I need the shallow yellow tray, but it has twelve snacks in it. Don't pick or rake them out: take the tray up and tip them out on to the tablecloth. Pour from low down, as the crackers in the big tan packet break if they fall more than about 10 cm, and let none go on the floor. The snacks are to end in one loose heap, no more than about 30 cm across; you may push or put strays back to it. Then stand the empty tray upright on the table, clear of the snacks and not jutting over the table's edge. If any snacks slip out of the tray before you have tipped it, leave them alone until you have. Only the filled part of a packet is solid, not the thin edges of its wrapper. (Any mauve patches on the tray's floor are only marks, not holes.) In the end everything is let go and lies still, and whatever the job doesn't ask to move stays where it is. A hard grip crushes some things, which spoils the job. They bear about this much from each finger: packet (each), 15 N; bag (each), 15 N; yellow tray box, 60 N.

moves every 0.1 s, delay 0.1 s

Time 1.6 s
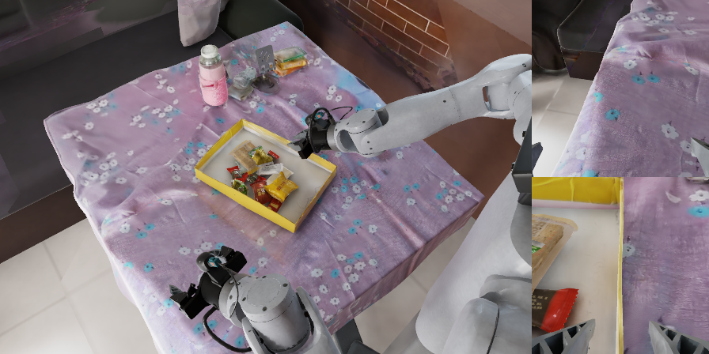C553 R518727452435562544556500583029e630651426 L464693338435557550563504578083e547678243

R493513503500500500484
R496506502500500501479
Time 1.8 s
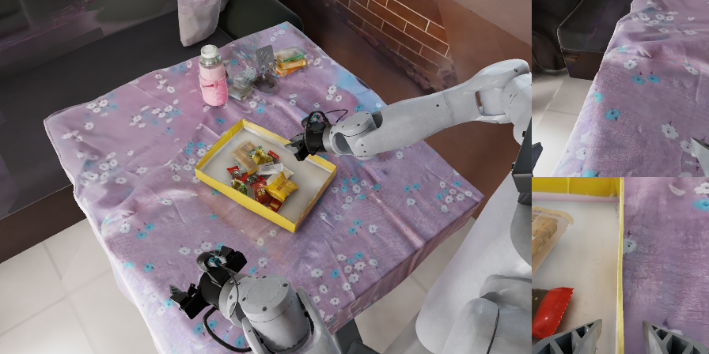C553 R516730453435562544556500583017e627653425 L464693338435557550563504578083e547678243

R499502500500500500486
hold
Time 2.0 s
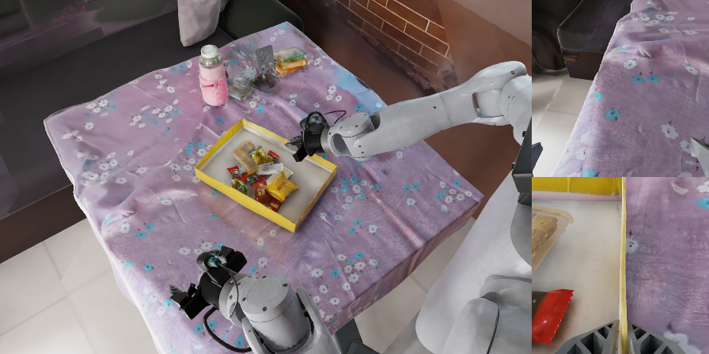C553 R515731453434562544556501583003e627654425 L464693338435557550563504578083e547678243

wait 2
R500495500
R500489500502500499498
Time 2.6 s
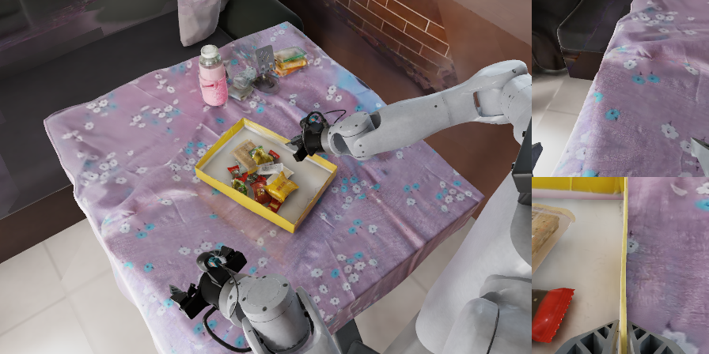C553 R516729453436563545556498583003e627653425 L464693338435557550563504578082e547678243

R495474500507500498498
R494475499506499498498
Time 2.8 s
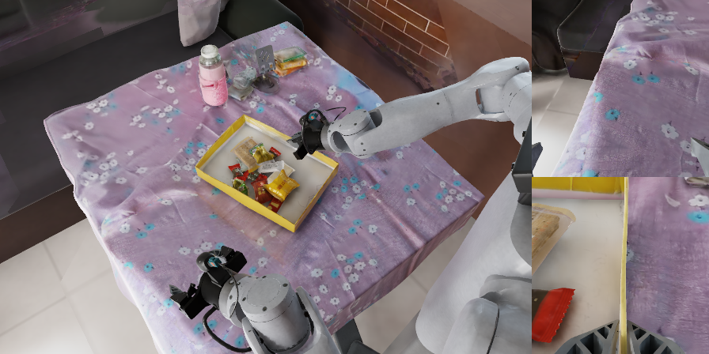C553 R516724453439562549556491582003e627652426 L464693338435557550563504578082e547678243

R496484499503499499498
R496491501
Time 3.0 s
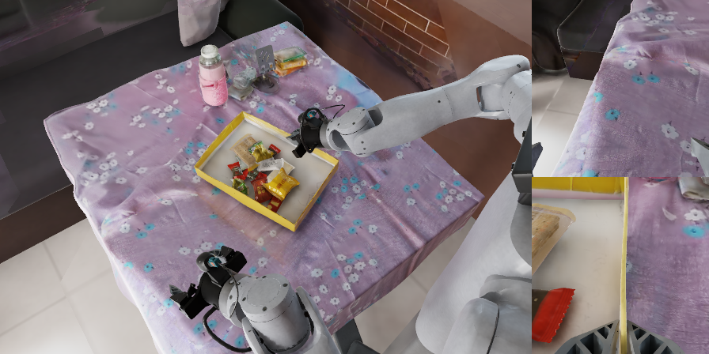C553 R516722452439562550555488582003e627651426 L464693338435557550563504578082e547678243

R498496502
R498496502
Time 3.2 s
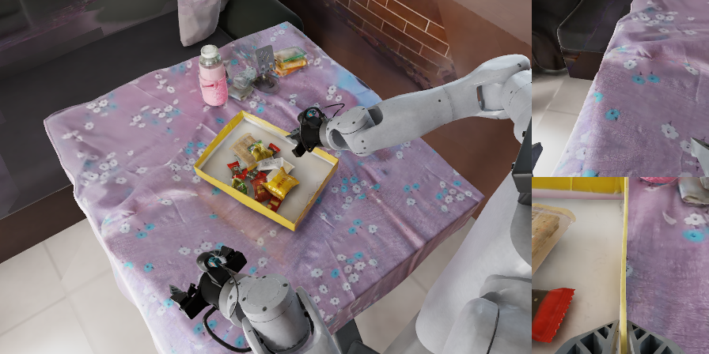C553 R515721452439562550555488582003e627651426 L464693338435557550563504578082e547678243

R498496502
R498496502
R498496501
R499498501
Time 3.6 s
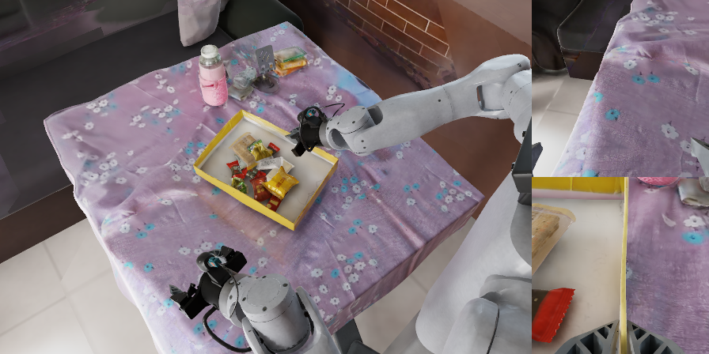C553 R515721452439562550555488582003e627651427 L464693338435557550563504578082e547678243

hold
hold
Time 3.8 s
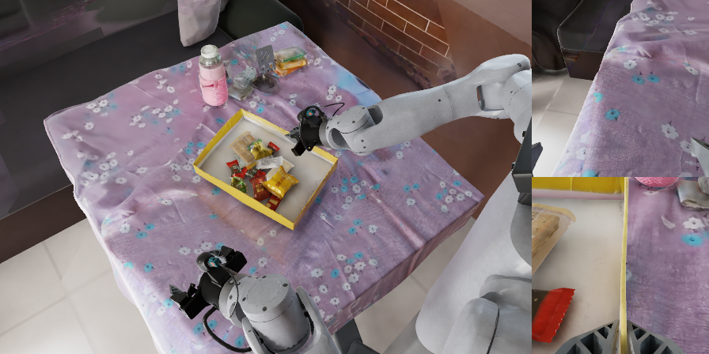C553 R515720453439561550555488582003e627651427 L464693338435557550563504578082e547678243

hold
R492489504505496497498
R483478508509491495498
R468466510513486494498
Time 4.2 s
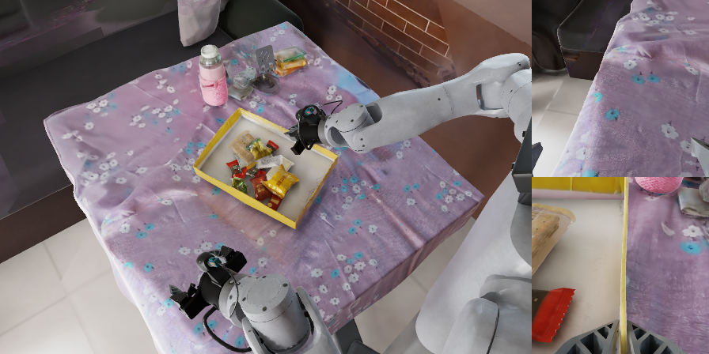C553 R513718454439561550551482584003e626650427 L464693338435557550563504578082e547678243

R460460510517483492498
R451459507518481493498
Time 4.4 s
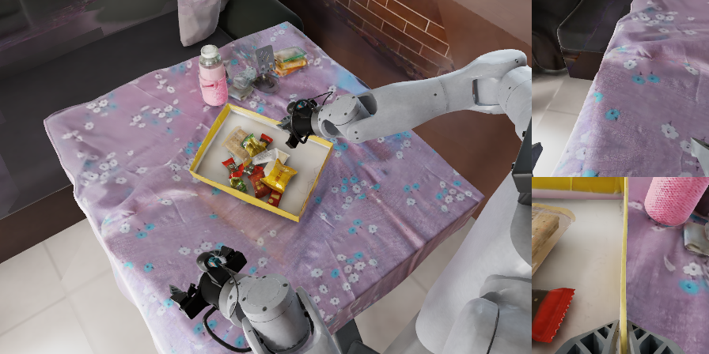C553 R504709456435558549536466587003e621648429 L464693338435557550563504578082e547678243

R446462503517480495498
R445466498517480497498
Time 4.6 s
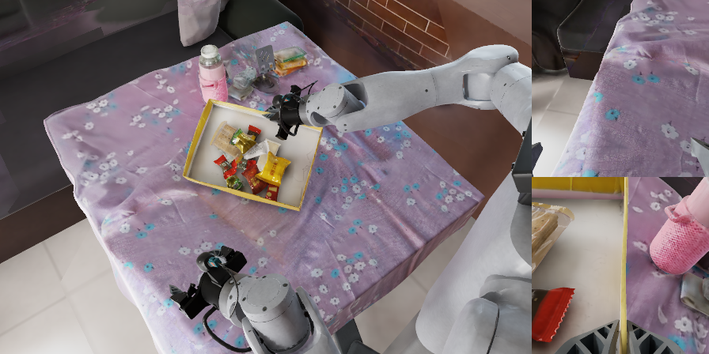C553 R496703457432556547524457587003e616646429 L464693338435557550563504578082e547678243

R445467494517479498498
R447470487517479499498
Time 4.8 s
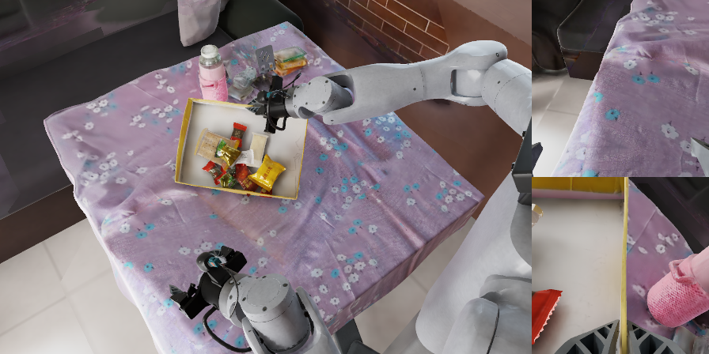C553 R485697456426552543510445583003e610644430 L464693338435557550563504578082e547678243

R449470483518480500498
R454474477517479501498
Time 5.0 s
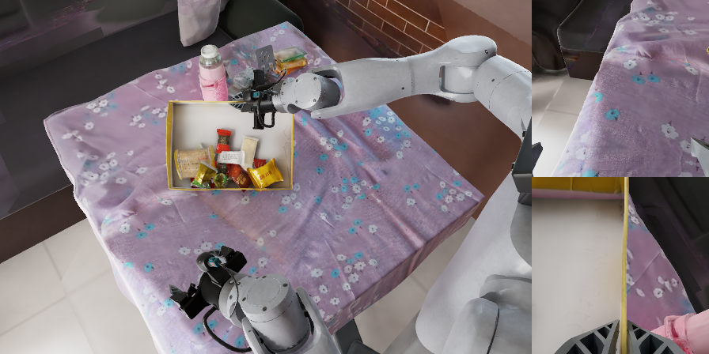C553 R475691453420547537497435576003e603642430 L464693338435557550563504578082e547678243

R458476474517479503498
R466481473516481504498
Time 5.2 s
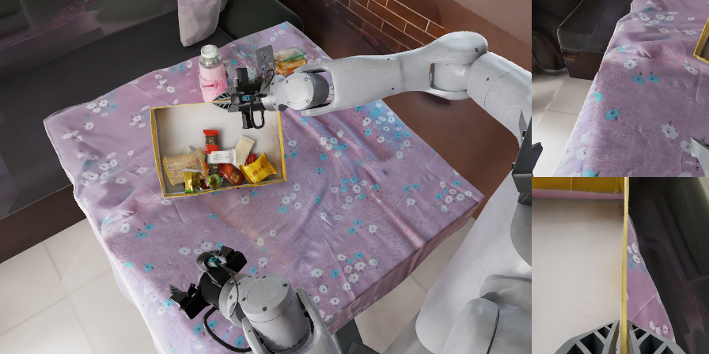C553 R464684446412539527485423562003e597639429 L464693338435557550563504578082e547678243

R471485470515481505498
R479488469515482506498
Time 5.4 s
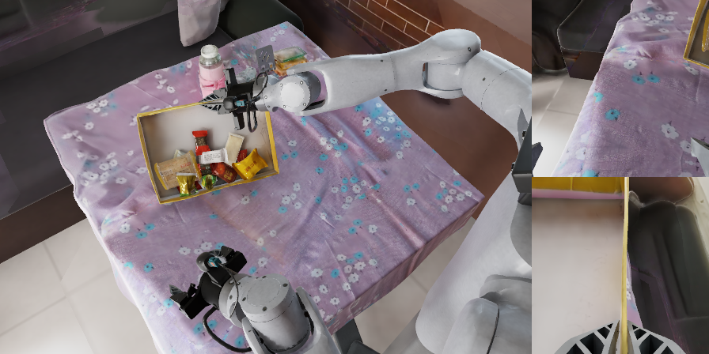C553 R458680439407533517480416551003e593638428 L464693338435557550563504578082e547678243

R485491470515483506498
R493494469514485507498
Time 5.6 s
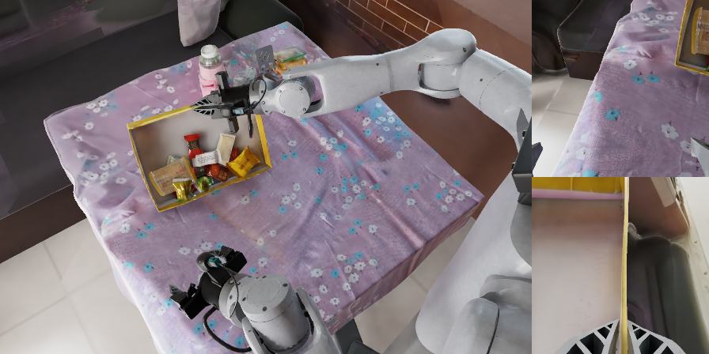C553 R455679434405528511478411541003e592638428 L464693338435557550563504578082e547678243

R499495470514486509498
R508498467514487510498
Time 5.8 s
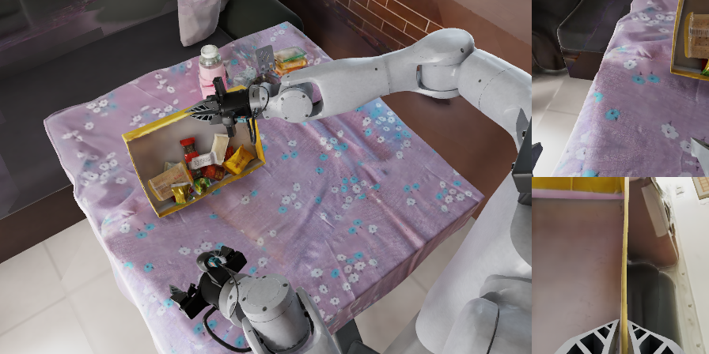C553 R454676426402519500482405526003e592638428 L464693338435557550563504578082e547678243

R516502469514490510498
R522505469514491511498
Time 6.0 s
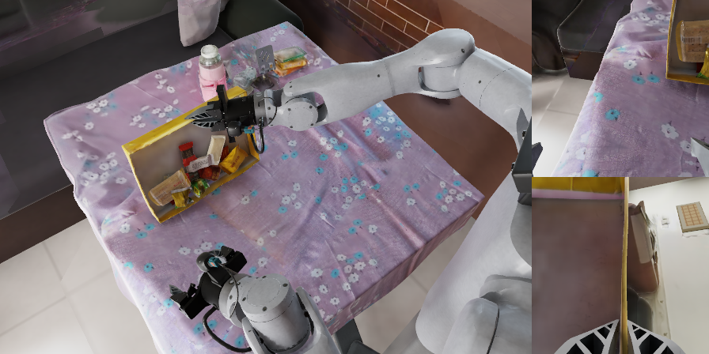C553 R457675419401511494488402513003e593638428 L464693338435557550563504578082e547678243

R525504470514492513498
R529507471514496513498
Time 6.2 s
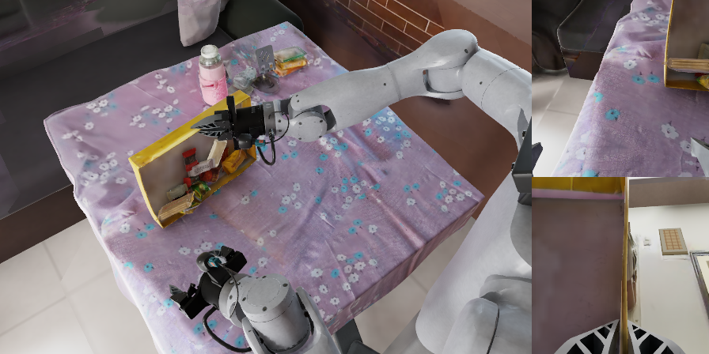C553 R461675414401504489496400505003e595639428 L464693338435557550563504578082e547678243

R531508470514498513498
R531509470514498514498
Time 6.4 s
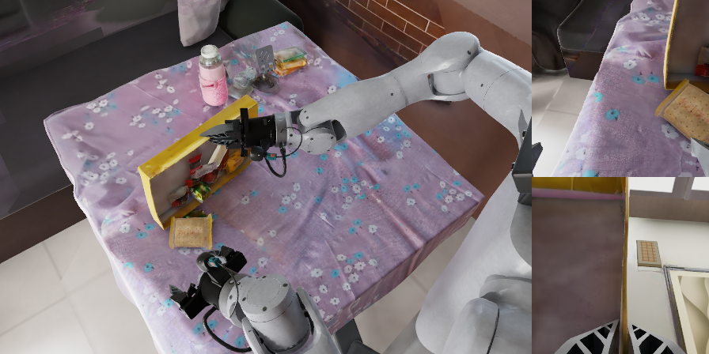C553 R467675408401494487507400493003e598641429 L464693338435557550563504578082e547678243

R530508472514499514498
R525504477514500514498
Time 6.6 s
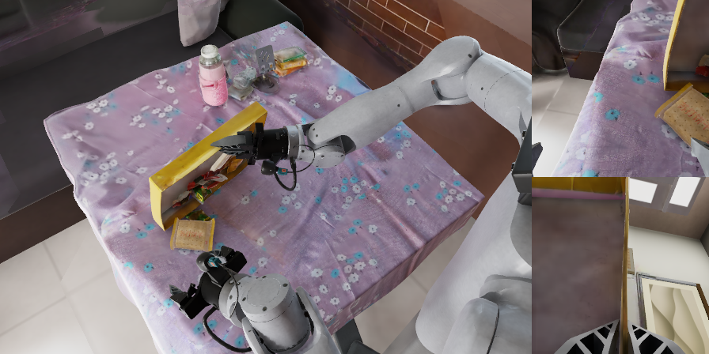C553 R474675401403482484521404480003e600644428 L464693338435557550563504578082e547678243

R521499480514500514498
R517501482514500514498
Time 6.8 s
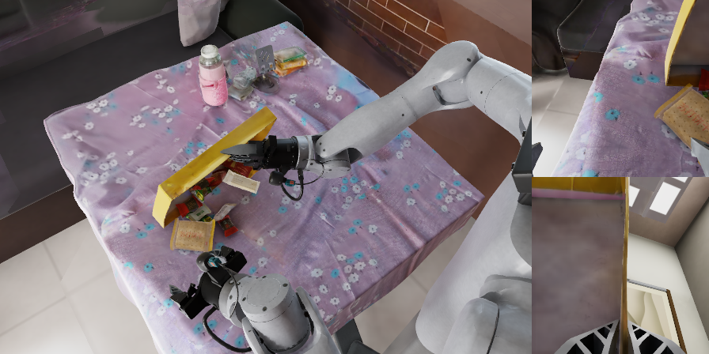C553 R479674397406473481532410470003e601646428 L464693338435557550563504578082e547678243

R516504483514500513498
R513510486510501509498
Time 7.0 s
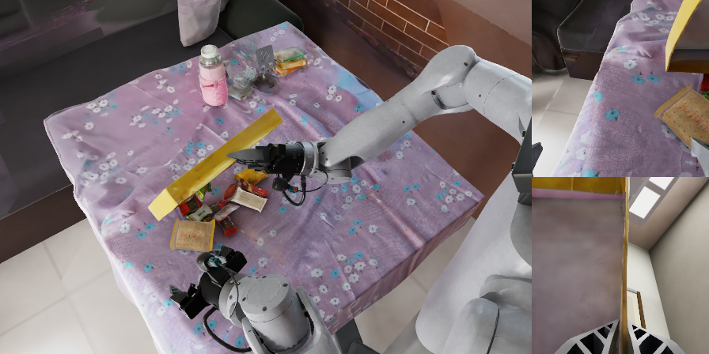C553 R481674394408466479539416463003e600647427 L464693338435557550563504578082e547678243

R511512488507500507498
R507510492504500503498
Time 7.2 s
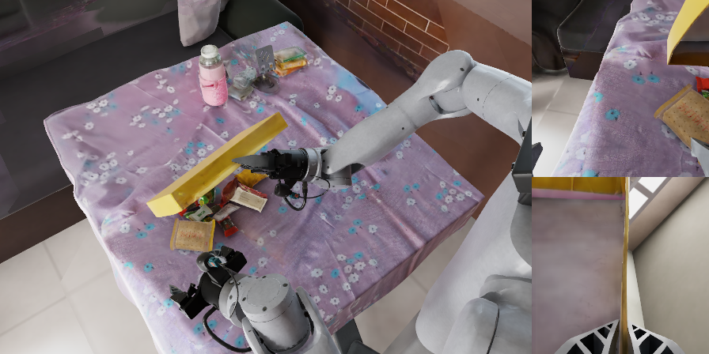C553 R484675391411461476546423456003e600650426 L464693338435557550563504578082e547678243

R502506497
R501502498
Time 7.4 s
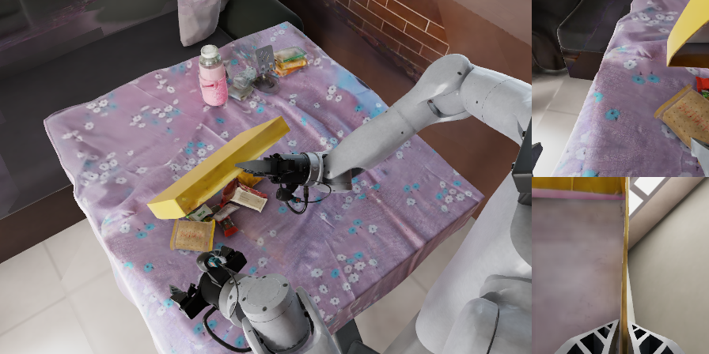C553 R485676391411461476546423455003e599651425 L464693338435557550563504578082e547678243

R501502498
R501502499
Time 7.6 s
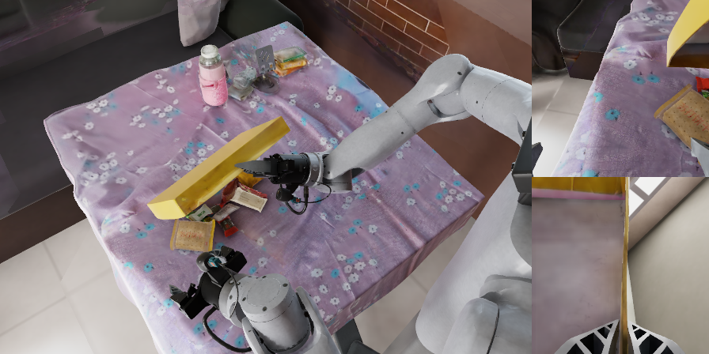C553 R485676391411461476546423456003e599651425 L464693338435557550563504578082e547678243

R501502499
R501502499
hold
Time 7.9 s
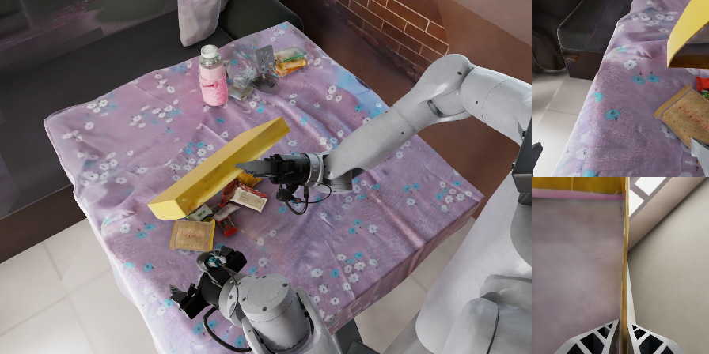C553 R485676391411461476546423455003e599651425 L464693338435557550563504578082e547678243

hold
hold
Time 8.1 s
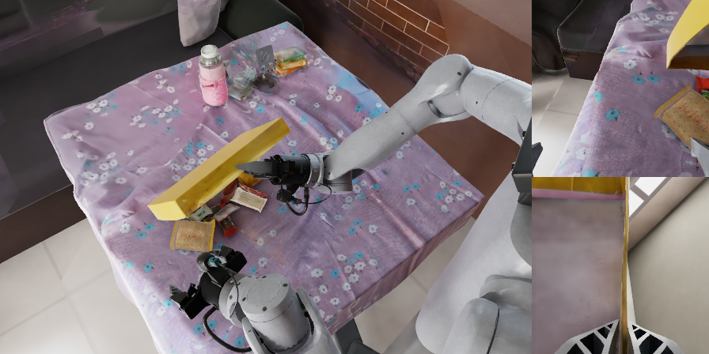C553 R485677391411461476546423455003e600650425 L464693338435557550563504578082e547678243

hold
R505491508495503496498
R511482516490506491498
R520471529486511488498
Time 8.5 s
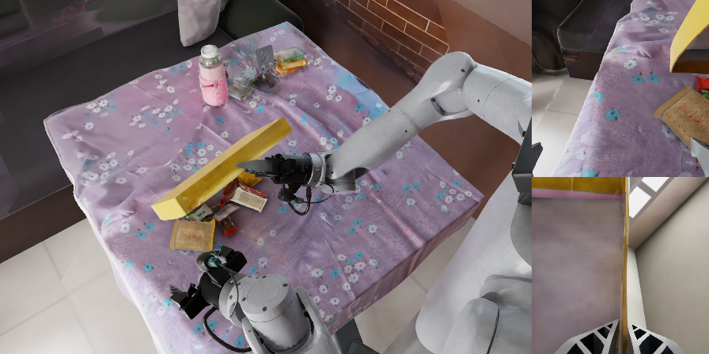C553 R486675392408465481540418458003e603649427 L464693338435557550563504578082e547678243

R525466537482515486498
R528470539480515487498
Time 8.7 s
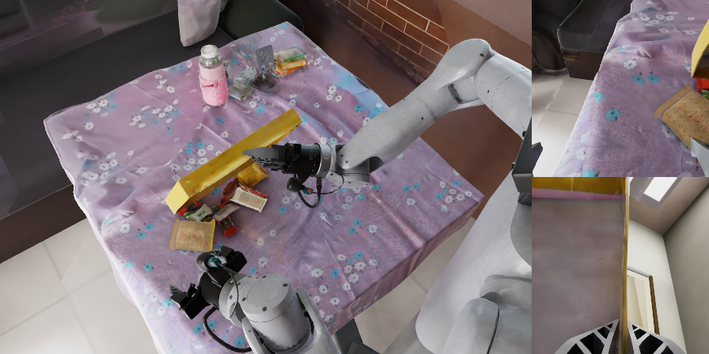C553 R490671399404474493527410465003e610643430 L464693338435557550563504578082e547678243

R528475539480515488498
R528485540479516489498
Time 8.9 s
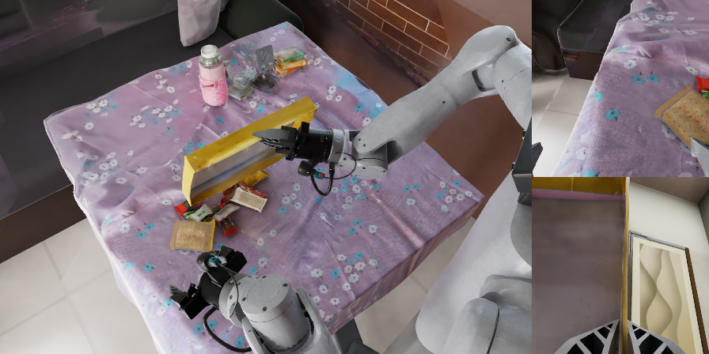C553 R496666409401488511510402481003e622636432 L464693338435557550563504578082e547678243

R528487538478515491498
R528493537477515491498
